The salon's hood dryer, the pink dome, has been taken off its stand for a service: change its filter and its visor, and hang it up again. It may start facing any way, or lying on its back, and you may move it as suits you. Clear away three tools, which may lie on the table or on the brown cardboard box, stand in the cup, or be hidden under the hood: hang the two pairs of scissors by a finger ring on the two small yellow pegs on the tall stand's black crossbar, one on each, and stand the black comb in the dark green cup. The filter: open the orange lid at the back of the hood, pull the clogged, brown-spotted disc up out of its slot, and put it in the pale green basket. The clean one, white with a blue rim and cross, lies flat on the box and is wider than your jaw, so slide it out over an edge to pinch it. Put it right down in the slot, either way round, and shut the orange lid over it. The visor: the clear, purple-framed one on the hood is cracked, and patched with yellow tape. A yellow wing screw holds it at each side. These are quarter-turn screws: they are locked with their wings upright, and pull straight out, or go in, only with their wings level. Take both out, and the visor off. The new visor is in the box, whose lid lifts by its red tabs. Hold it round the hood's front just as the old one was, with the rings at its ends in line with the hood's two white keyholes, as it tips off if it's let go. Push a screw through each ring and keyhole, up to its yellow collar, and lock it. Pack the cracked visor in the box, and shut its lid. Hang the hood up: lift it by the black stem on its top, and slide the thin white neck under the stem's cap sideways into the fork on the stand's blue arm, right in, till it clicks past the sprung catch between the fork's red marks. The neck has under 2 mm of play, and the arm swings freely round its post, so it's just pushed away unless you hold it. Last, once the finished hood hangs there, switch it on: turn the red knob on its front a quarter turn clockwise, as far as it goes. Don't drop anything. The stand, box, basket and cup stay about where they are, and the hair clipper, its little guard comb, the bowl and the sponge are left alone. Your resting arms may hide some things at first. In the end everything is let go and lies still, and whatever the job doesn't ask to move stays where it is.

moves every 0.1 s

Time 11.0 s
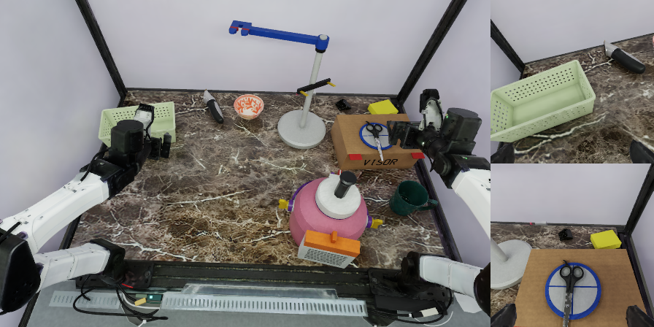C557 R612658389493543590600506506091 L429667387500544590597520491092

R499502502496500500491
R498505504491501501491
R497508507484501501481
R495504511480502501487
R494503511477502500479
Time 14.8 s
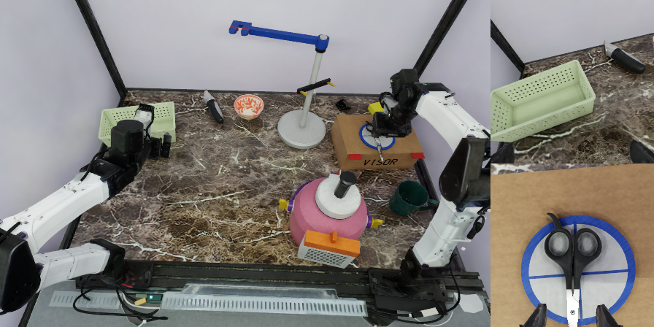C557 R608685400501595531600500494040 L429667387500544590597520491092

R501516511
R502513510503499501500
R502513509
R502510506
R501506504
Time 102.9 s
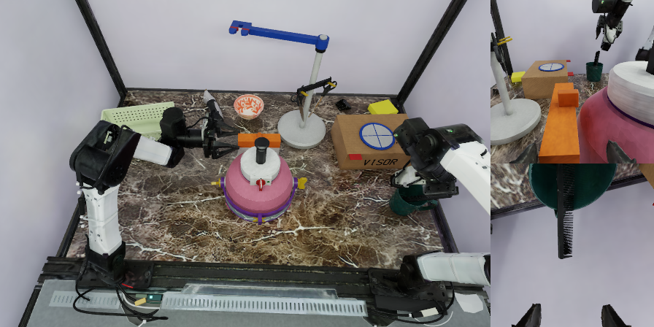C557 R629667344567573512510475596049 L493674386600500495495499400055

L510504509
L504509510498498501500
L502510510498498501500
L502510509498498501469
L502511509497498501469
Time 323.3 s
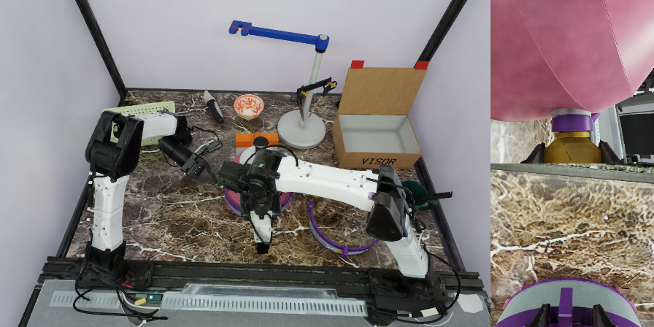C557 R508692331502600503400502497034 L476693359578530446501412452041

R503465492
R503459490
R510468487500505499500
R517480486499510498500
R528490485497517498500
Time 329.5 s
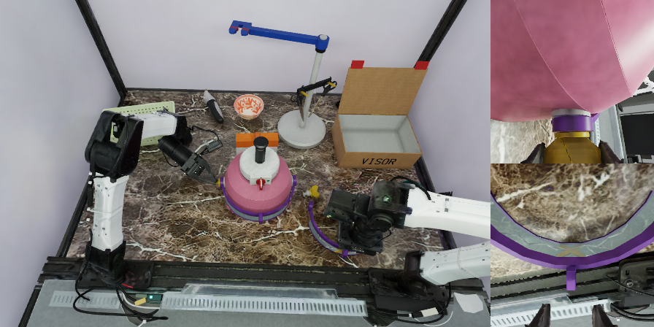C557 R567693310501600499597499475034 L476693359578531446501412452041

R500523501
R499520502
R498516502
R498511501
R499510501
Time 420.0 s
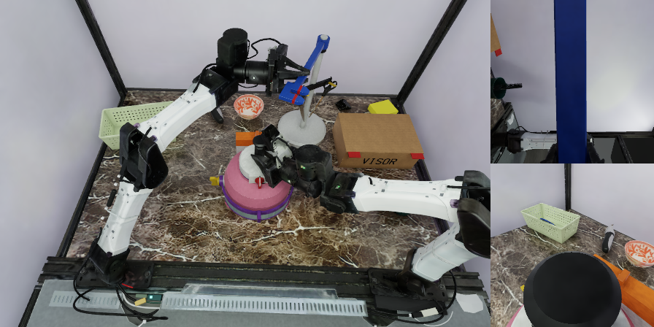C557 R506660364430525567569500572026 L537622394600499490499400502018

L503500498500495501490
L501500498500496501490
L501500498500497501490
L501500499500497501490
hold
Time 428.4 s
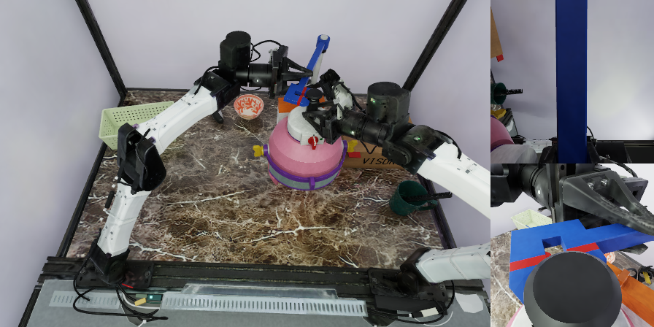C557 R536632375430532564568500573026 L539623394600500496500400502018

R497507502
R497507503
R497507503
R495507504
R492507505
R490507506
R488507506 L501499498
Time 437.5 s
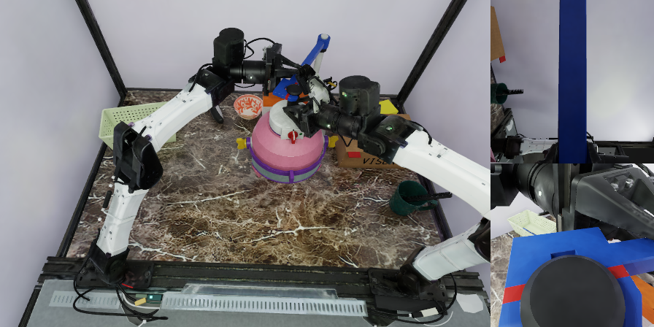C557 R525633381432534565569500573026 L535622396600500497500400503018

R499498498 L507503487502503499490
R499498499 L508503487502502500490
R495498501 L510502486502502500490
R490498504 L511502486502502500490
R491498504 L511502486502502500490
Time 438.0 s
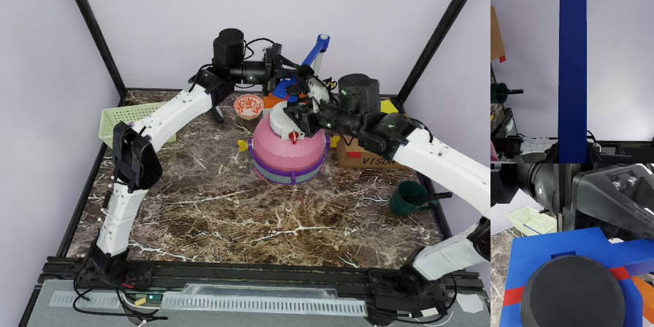C557 R525633380432536564568499573026 L535622396600500497500400503018

R488498505 L512502485502503500490
R488498505 L514502484502503500490
R487498506 L515502483502503500490
R486498506 L516502483502503499490
R486498507501502502490 L517502482502503499490
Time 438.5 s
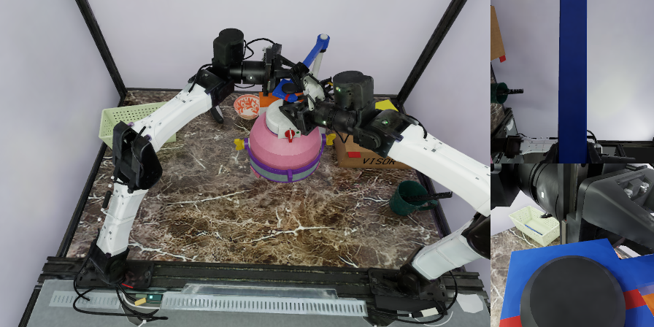C557 R523633382431537563567499574026 L535622396600500496500400503018

R486498506501502502490 L518502482502503499490
R489498505501502502490 L518502482502503499490
R489498505501502503490 L518502482502502499490
R490497505501502503490 L518501482502502499490
R490497505502502503490 L518501482502502499490
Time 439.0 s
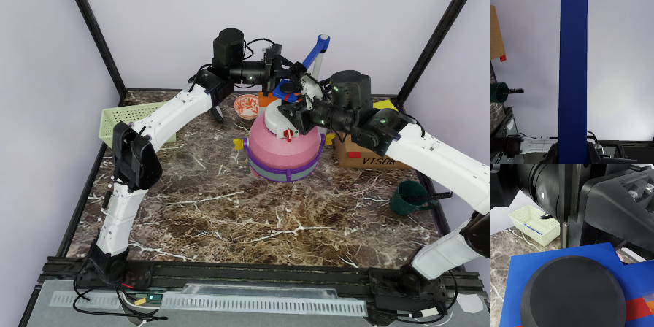C557 R522634382432538563567499574026 L535622396600500496501400503019

R490497505502502503490 L518501482502502499490
R490497505502502503490 L518501482502502499490
R490497505501502503490 L518501482502502499490
R489497505501502503490 L518501482502502499490
R490497505502502503490 L518501482502502499490
R490497505502502503490 L518501482502502499490
R489501505502502505490 L516501483502502499490
R488504506503502506490 L514501484502502499490
R488505506503502506490 L514502484502502499490
R489504506503502506490 L515502484502502499490
R491504505502502505490 L512501487
R494504503501502505490 L510501489
R495504502501502504490 L508501490
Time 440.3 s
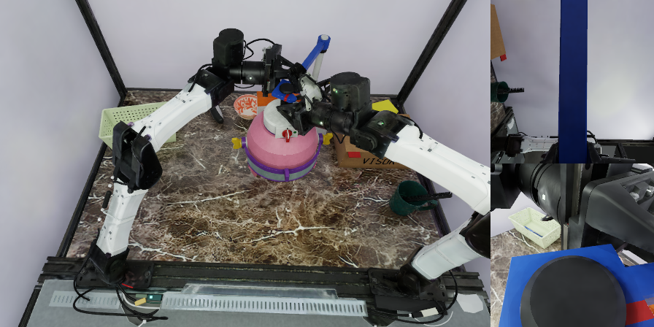C557 R522634382431536563567498574026 L535623396600501496501400503019

R497504501501502504490 L506501491
R499504500501502504490 L504501493
R501504499500502503490 L501501495
R501504498500502503490 L501501495
R502504498499502502490 L502501495
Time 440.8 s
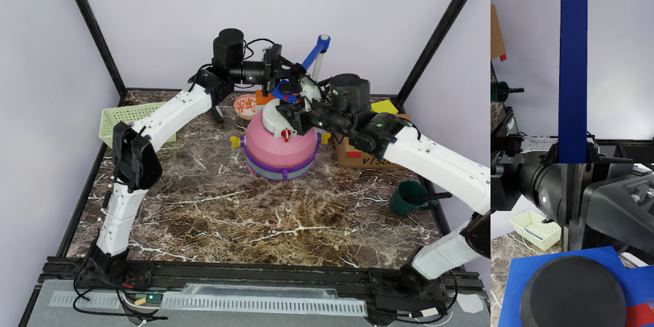C557 R521634383431533564567498574026 L535623396600501496501400503019

R502504498499502502490 L502501495
R502504498499502502490 L502501495
R502504498499502502490 L502501495
R502504498499502502490 L502501495
R502504498 L501501495
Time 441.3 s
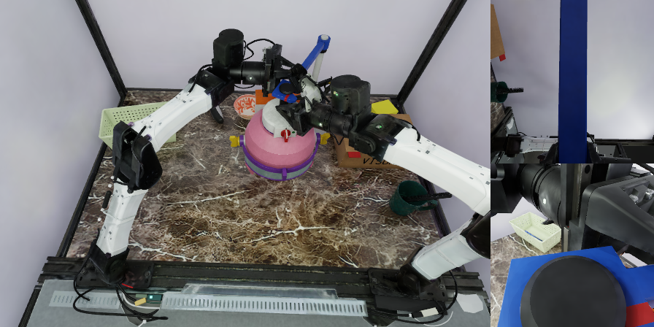C557 R521634383430532564567499574026 L535623396600500496500400503019

R502504498 L501501495
R502504499 L501501495
R502504499 L501501496
R501504499 L500501496
R501504499 L500501496
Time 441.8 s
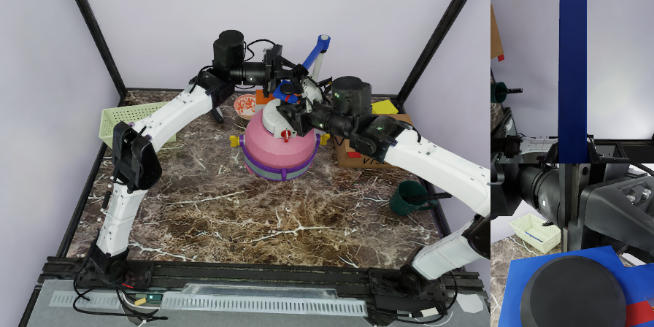C557 R521634382430531564568500574026 L535623395600499496499400503019

R501504499 L500501496
R501504500 L500501497
R501504500 L500501497
R501503500 L500501497
R501503500 L500501497
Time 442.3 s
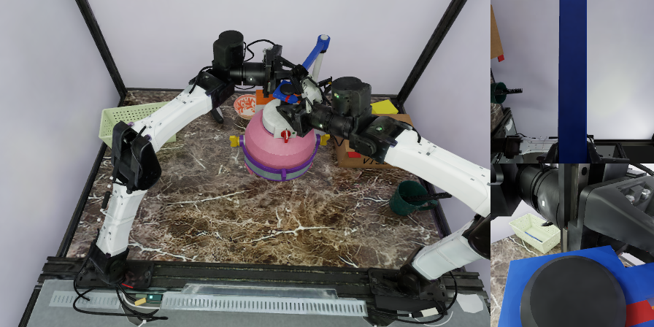C557 R521634382430531565568500573026 L535623395600499496499400503018

R501503500 L500501497
R501503500 L500501497
R501503500 L500501497
R501503500 L500501498
R501503500 L500501498
R501503500 L500501498
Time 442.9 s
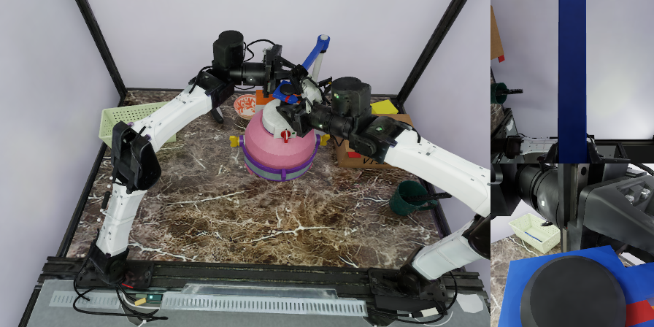C557 R521634382431531565568500573026 L535623395600499496499400502018

R501503500 L501501498
R501503500 L501501498
R501503500 L501501498
R503497507499500499531 L501501498
R504492515499500499531 L501501498
R504492512499500499529 L501501498
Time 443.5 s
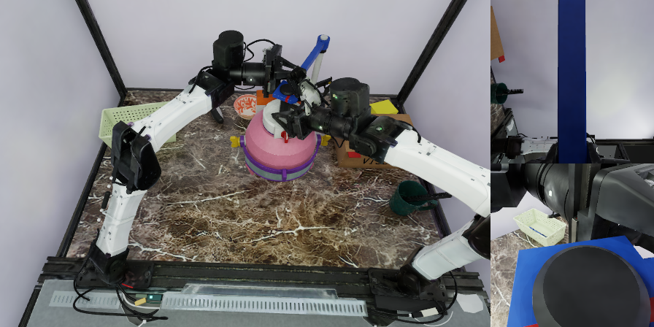C557 R520635380429535561565501576055 L535623395600499496499400502018

R506487515502503501500 L501501498
R516488507504505502500 L501501498
R525487501505506503500 L501501498
R533487495505506503500
R534487493505506503500
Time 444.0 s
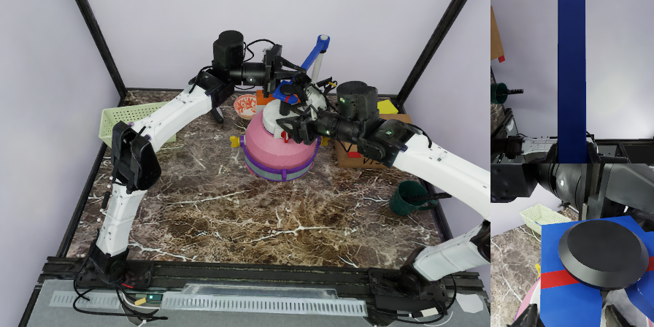C557 R524636375428536559564502577055 L535623395600499496499400502018

R530486497505506503500
R525486504505507503500
R522488506505507502500
R519489508505507502500
R518489509505507502500
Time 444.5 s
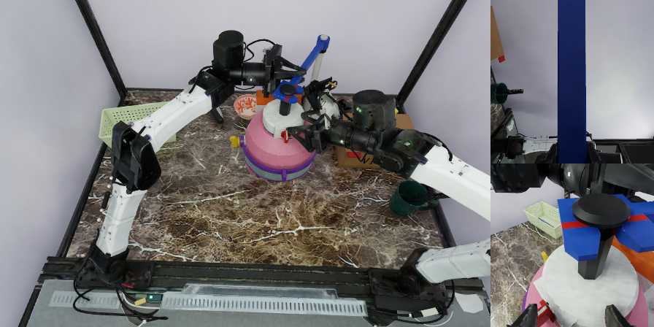C557 R529635369427536559563502577055 L535623395600499496499400502018

R517488510505507502500
R517487510505507503500
R516487510505507503500
R516488510505507503500
R514487512505507503500
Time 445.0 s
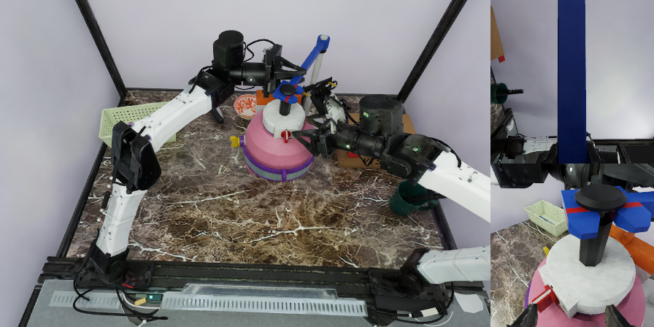C557 R532636366427536559563502577055 L535623395600499496499400502018

R512487514505507503500
R510487516505507502500 L500501498
R509488517505507502500
R509488517505507502500
R508488515505506503500 L501501498
R506488513505505503500
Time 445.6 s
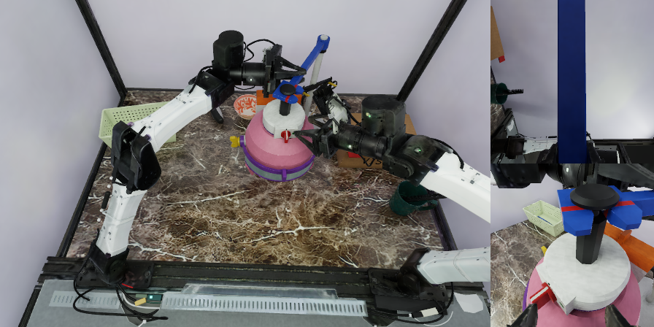C557 R533635367428535560565501576055 L535623395600499496499400502018

R504488511504504503500
R502491507503503502500 L501501498
R500494503
R499496501
R499497500
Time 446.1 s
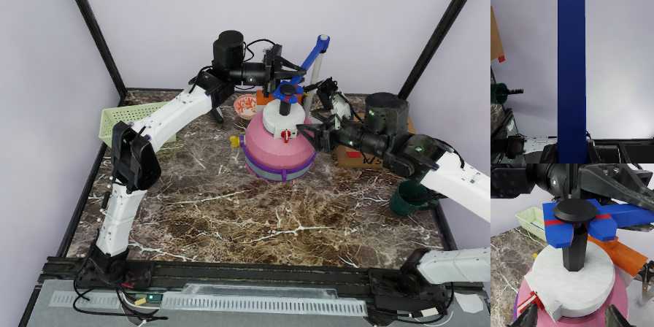C557 R535633369430532564568500574055 L535623395600499496499400502018

R499498500
R499498499
R499498499
R499498499
R499499499
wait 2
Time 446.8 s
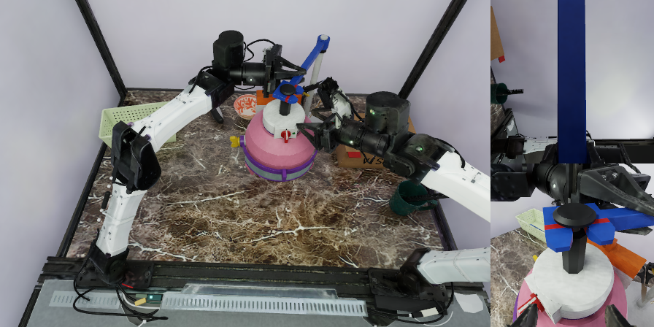C557 R535632369430531564568500574055 L535623395600499496499400502018

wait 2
R497502496497503500500
R495502492495506501500
R493504487492512502492 L500500498
R491507482489517503492
R492512480489523502487
R494515481489528501492 L501501498
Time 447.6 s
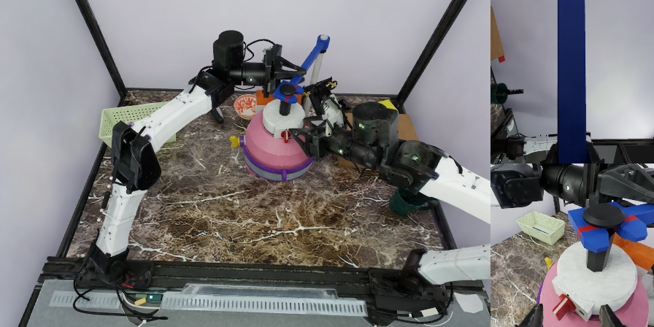C557 R529631363434533568573506568046 L535623395600499496499400502018

R497519483492531499488
R500521485495534498492
R505521487500535497491 L501501498
R507518489505535496500
R512512496505528497500
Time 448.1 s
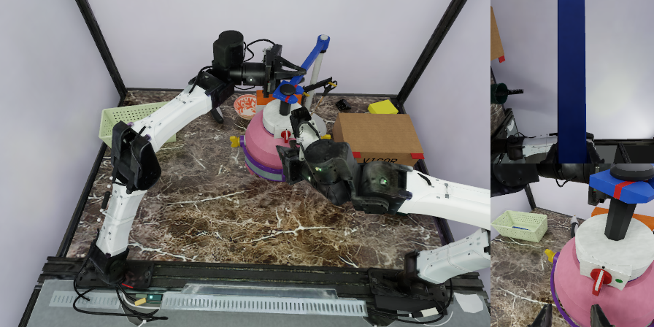C557 R521637352458537583590506542031 L535623395600499496499400502018

R514508498508527497500 L500500498
R514506498511526497500 L500501498
R512504498509521497500
R509507497510519496500
R512506500511520496500
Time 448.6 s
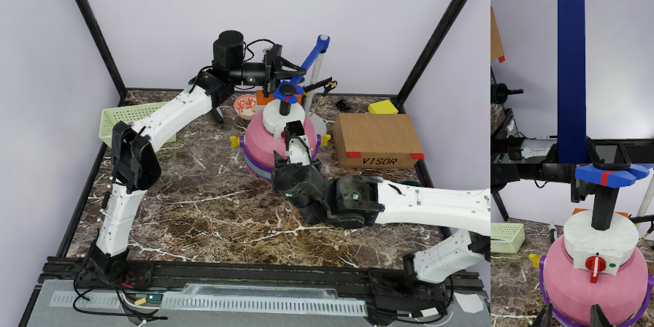C557 R520640350476530592597502524031 L535623395600499496499400502018

R512503502512520497500
R510503501512518496500 L501501498
R511503504509514496500
R512500507507510497500
R510499508505507498500
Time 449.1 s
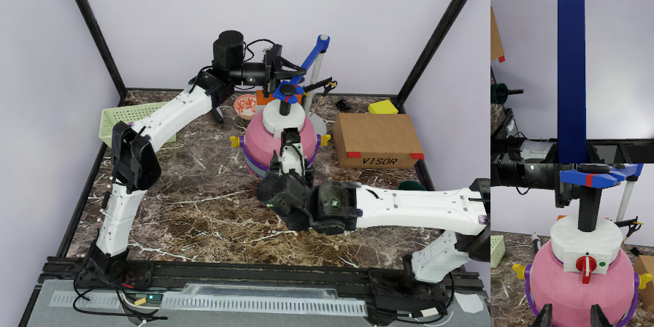C557 R521641351492521597600499509031 L535623395600499496499400502018

R509499510504505498500
R508503511503504497500 L501501498
R509505509502504496500
R509507506502504495500
R508509502501503494500
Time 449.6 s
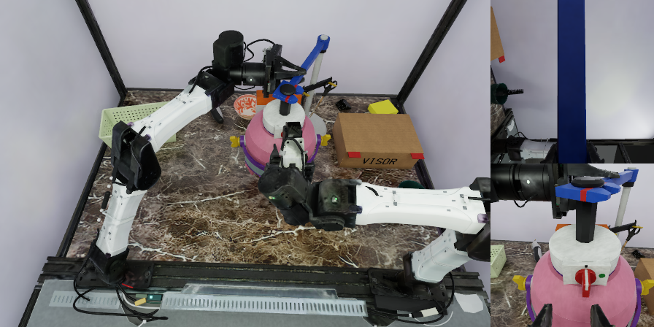C557 R521638354493518598600503507031 L535623395600499496499400501018

R508510501501502493500
R509510501501503493500
R509510501501503493500 L501501498
R508509501501503494500
R507507501501502495500 L501501498
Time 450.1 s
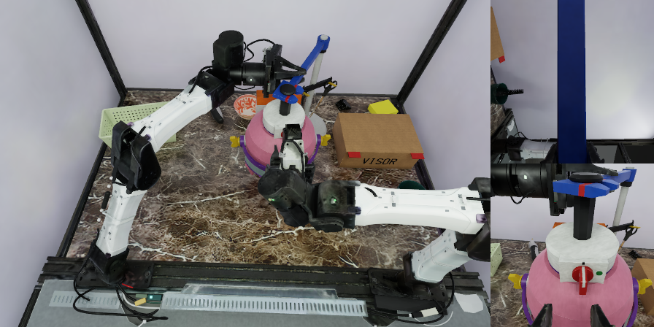C557 R522640354494518598600500506031 L535623395600499496499400501018

R505505501500501496500
R503502501
R502499501
R501498500 L500501498
R500498500 L500500498
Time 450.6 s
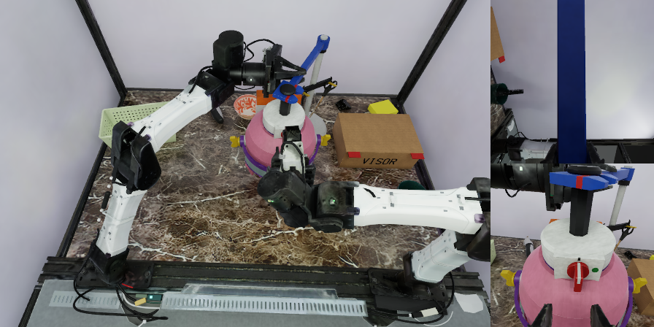C557 R523642354496518598600496505031 L535623395600499496499400501018

R500498500 L501501498
R500497500 L501501498
R500497500 L501501498
R500497500
R500497500
R500497500
R500497500 L501501498
R500498500
R500497500 L501501498
R499498500 L501501498
R500498500 L501500498
R500498500
R500498500 L501501498
R499498500
hold
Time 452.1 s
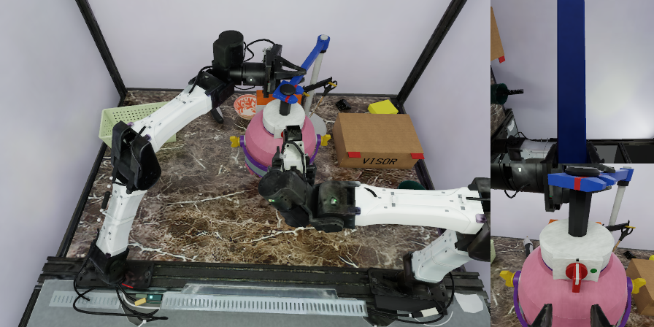C557 R523641354496518598600496505031 L535623395600499496499400501018

L501501498
L501501498
R499501506500500501500
R500502513500501502500 L501501498
R500503517500501503500
R499505517500500503500 L501501498
R497507513
